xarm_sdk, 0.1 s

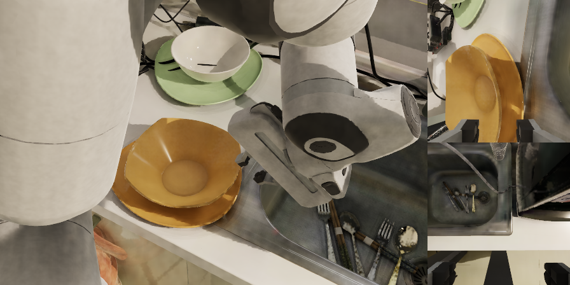R 330 -260 354, 5 1 -100, -2 -100 -1, 78. L 376 203 91, -10 69 -72, 11 -71 -70, 33. Camera -117 7 733, 59 32 -74, 49 -87 1
right.set_servo_cartesian([329.8, -260.4, 353.6, -179.2, -3.1, -1.3])
right.set_gripper_position(850)
left.set_servo_cartesian([376.2, 202.7, 91.1, -135.8, -0.7, 8.5])
left.set_gripper_position(356)

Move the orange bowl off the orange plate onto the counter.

left.set_servo_cartesian([368.7, 226.1, 64.3, -136.2, -0.3, 7.7])
left.set_gripper_position(351)
